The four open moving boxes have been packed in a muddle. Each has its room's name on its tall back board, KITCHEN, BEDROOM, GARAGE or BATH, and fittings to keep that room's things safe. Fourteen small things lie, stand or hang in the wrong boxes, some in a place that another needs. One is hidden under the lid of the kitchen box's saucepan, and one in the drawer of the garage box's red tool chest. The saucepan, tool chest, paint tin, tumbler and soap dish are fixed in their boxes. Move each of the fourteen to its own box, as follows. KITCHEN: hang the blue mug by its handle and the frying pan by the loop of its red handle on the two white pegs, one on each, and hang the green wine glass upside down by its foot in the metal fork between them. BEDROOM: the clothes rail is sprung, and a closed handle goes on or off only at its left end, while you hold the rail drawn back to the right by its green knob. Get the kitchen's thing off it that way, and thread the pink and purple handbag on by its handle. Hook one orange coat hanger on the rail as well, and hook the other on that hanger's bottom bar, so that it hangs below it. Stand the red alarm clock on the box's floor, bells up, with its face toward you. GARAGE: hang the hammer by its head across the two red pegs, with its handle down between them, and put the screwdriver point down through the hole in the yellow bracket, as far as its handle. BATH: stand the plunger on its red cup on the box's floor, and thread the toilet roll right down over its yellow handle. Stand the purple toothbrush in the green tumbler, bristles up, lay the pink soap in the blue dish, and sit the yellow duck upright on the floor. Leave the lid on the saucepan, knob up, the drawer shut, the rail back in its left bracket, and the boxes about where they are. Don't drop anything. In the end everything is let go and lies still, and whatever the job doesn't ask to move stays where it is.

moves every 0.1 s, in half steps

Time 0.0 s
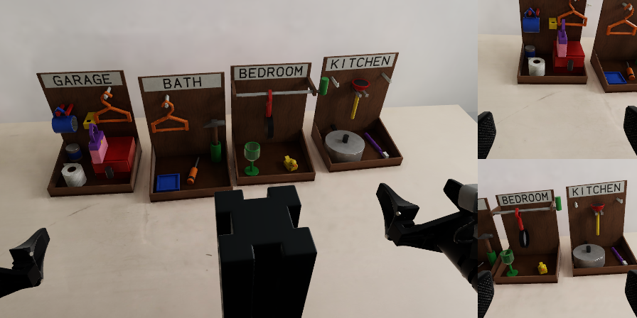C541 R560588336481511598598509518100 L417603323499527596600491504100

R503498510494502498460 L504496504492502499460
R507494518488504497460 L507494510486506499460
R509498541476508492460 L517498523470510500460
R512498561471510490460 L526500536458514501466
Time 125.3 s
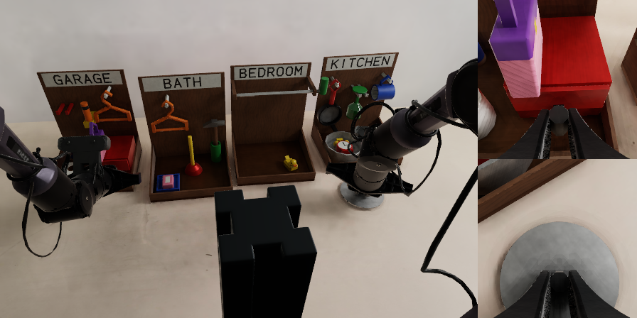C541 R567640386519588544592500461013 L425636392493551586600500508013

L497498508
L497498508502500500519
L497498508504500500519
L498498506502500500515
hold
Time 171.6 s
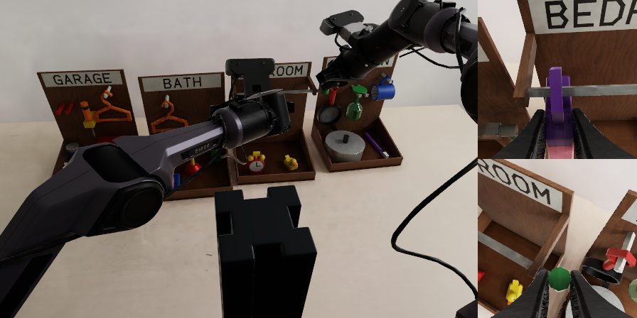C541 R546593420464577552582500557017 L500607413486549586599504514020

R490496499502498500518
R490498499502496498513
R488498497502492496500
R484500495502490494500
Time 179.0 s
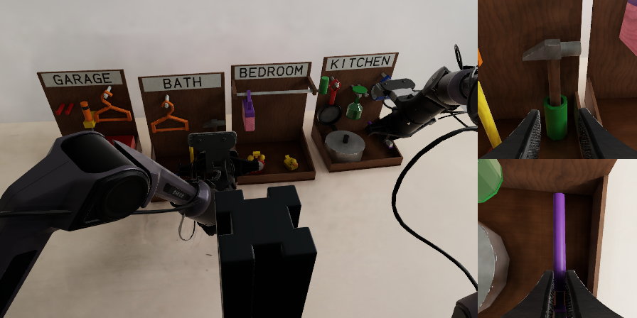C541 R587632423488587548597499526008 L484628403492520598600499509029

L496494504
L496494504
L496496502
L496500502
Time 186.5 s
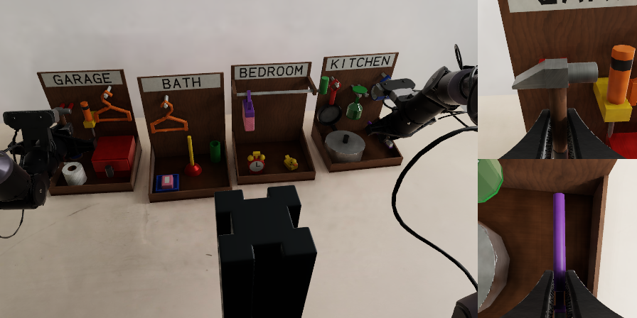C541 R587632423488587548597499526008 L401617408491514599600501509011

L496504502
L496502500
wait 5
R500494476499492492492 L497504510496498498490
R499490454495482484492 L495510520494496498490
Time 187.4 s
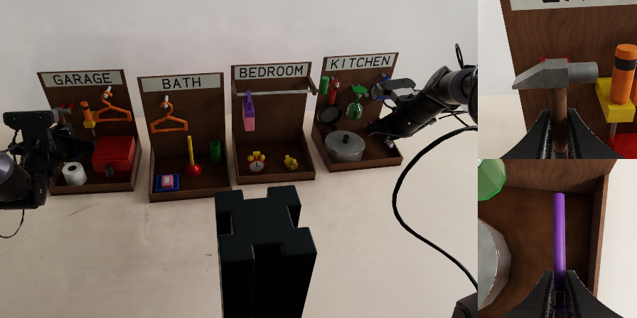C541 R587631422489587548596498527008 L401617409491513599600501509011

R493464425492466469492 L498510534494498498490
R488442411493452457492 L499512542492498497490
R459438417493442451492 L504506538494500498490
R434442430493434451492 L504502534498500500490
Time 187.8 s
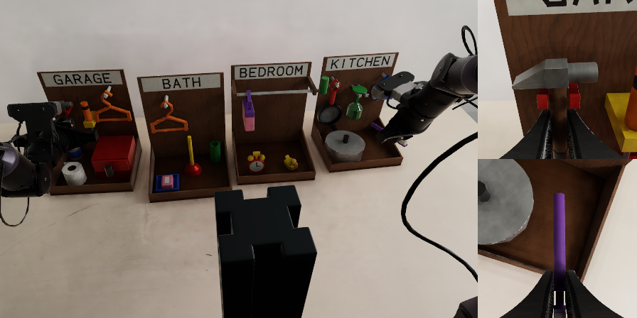C541 R585620409497590544584478550008 L399617416490514599599500510011

R411454454495432452492 L503502518
R402460470497430454492 L503502508
R399472480499430456492 L504510502
R397480479499430456492 L504516500
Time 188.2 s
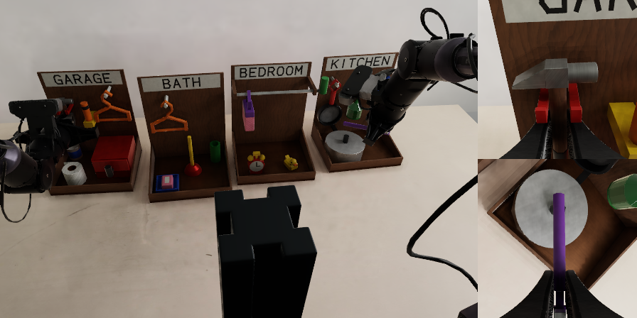C541 R568612405503589545550460577008 L399617417490513599599500510011

R395486481497432454492 L504516500
R395488483499432454492 L504512500
R395488487501432454492 L504506500
R394484493503432454492
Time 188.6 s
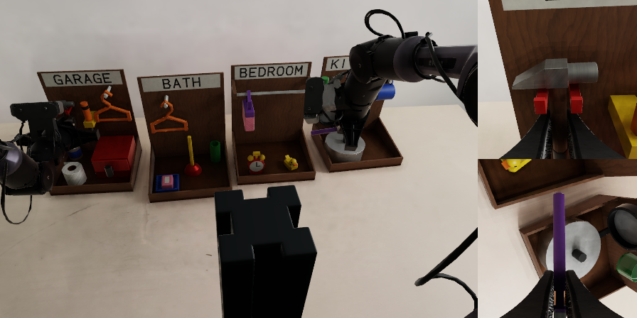C541 R550610403507588546506453588008 L399619417490514598599500510011

R394492497503434452492
R392504497503434450492
R392510497505436450492
R390508497507436448492
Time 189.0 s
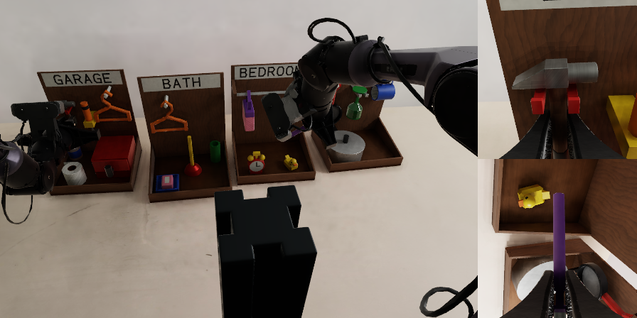C541 R533608402511584554462454580008 L400619417490514598599500510011

R386500501511436449492
R384496503513436447492
R380496502515438447492
R379496504518440445492
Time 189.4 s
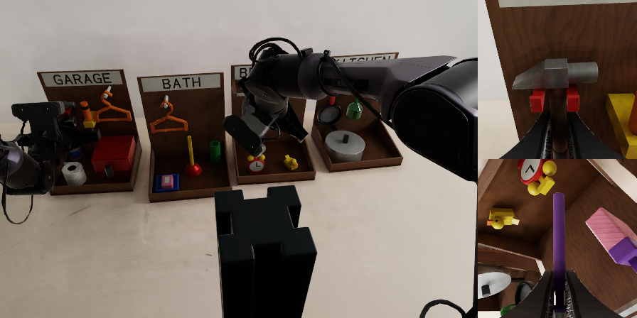C541 R513606403511575565425464555008 L400619417490515598599500510011

R375498508522444445492
R373500514526446444492
R380516532530452442492
R393528549532458440492
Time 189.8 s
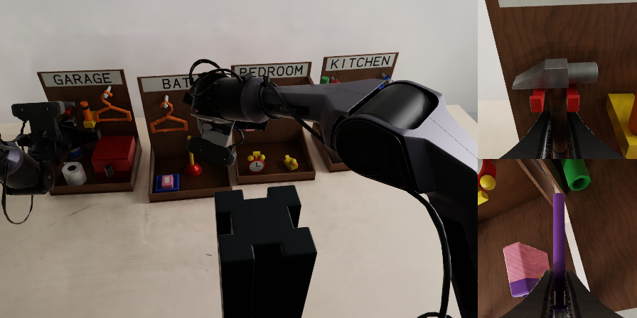C541 R491606406508561579405482524008 L400619417490515598599500510011

R428528556527472450492
R462522554523484461492
R488510533514494477492
R497506518507498486492
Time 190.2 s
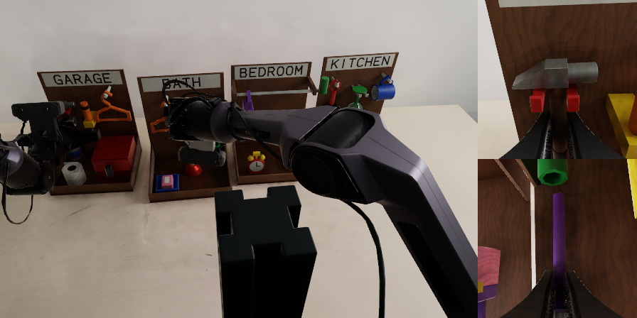C541 R483609413510550586401498512008 L400619417490515598599500510011

R502506506503500492492
R502508502
R502510500
R504512500
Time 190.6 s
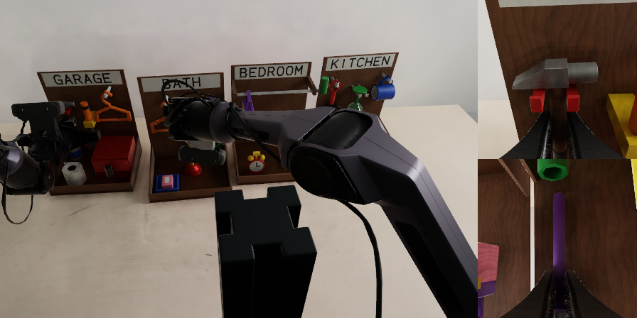C541 R483609414510549586401499512008 L400619417490515598599500510011

R502510500
R500506500
hold
hold
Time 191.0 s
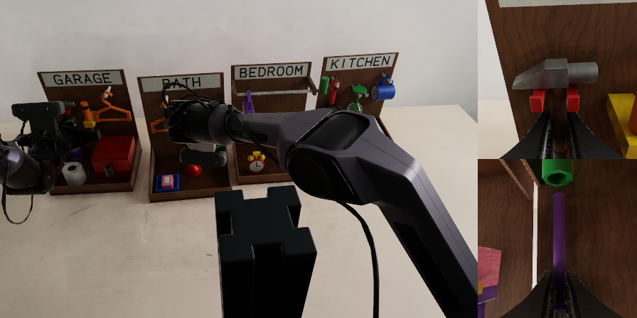C541 R484610414511549586401501513008 L400619417490515598599500510011

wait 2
R500516496498500500492 L500496500502500500518
R500532494496498500492 L500494500504500500518
R500534496 L500498500502500500514
R498532498498500502492 L500500500
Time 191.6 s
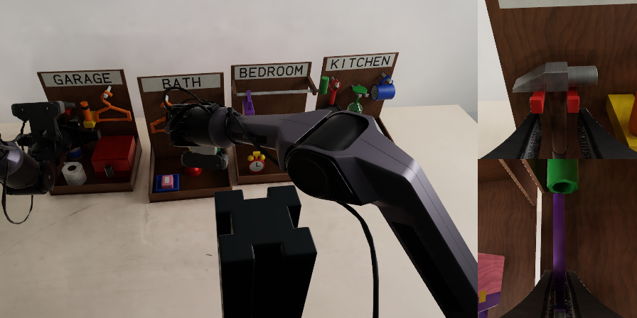C541 R484612414513550586401502513008 L400619417490515598599500510028

R496524500 L499490488
R496518500502498500492 L500480476506500500500
R496512500 L499486452502500500500
R496512500 L498494432498500502500
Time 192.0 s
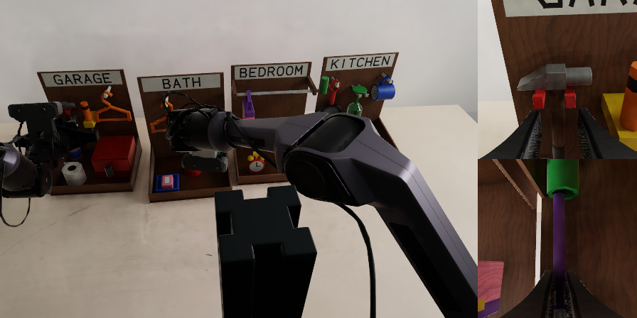C541 R484613414513548587401502513008 L400617413490514598599500510028

R496512498 L506518412486502501500
R496512498 L510534398476504498500
R496512498 L517562389458504497532
R496512498 L521586383444506496532
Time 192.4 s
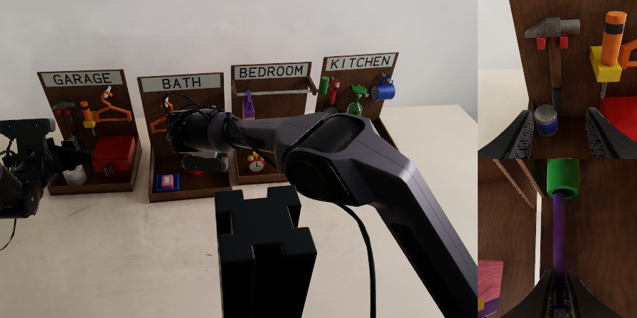C541 R484613414513548587401503513008 L402622397491528596600501509049

R498512498 L514588405446504497519
R498512496 L509580426456502497500
R498510498 L501550456474500496500
R498510498 L500526476486498497500
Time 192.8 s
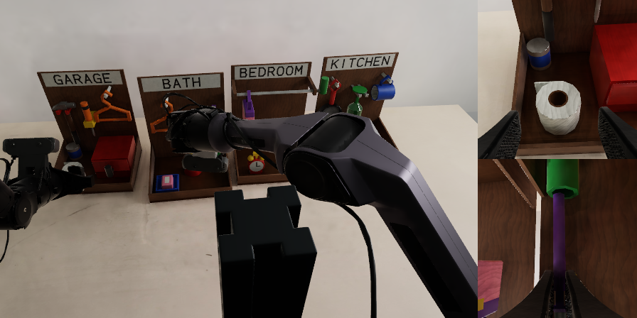C541 R484613414512547587401503513008 L404632387493548588600501507060

R498510498 L499510486494498498500
R498508498 L499506488
R498508498 L499506488
R500508498 L499506488
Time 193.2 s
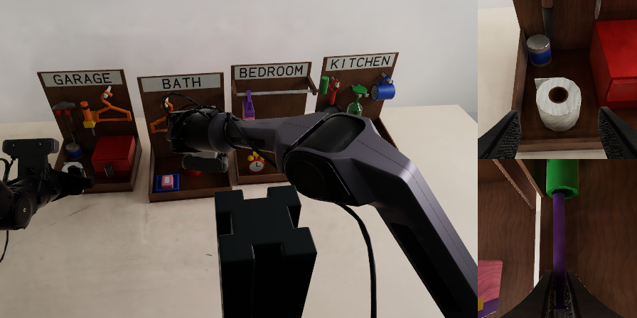C541 R484613414512547587401503513008 L404633386493548587600501508060

R500508498 L501506490
R500506498 L500504494
R500506498 L500502498
R500506498
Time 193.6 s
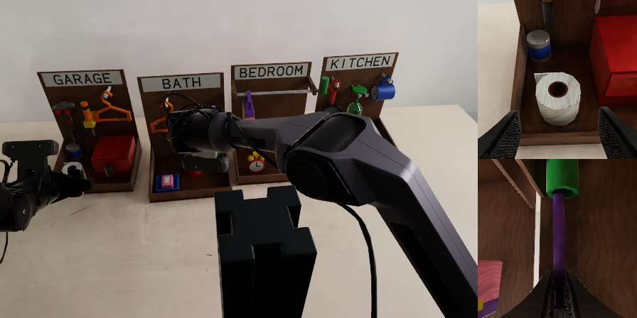C541 R484613414512548587401502512008 L404633385493549587600501508060

R500506498
R500506498
R498498496498502502492 L503512522
R497492492 L505524546
R496494494 L502532560
R496496496 L498538564
